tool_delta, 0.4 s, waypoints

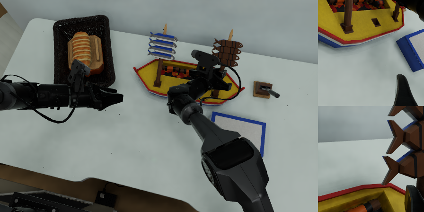R 204 721 402, 67 46 58, 74 -36 -57, 13. L -122 638 282, 86 45 23, 49 -63 -60, 39. Camera 823, 0 93 37, 100 0 0

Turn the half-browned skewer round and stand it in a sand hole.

R488501495501500501487 L500500500500500500501
